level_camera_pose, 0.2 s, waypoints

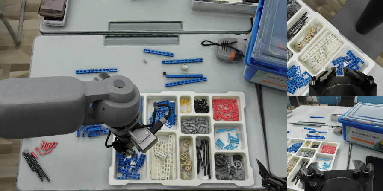R 318 859 193, -23 56 79, 96 2 26, 88. L -19 939 219, 12 99 -12, -73 0 -68, 15. Camera 997, 0 93 38, 100 0 0
R579715298477556579596502526088 L495735305512599488427500432015

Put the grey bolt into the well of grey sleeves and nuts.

L496734319511599492427503432015
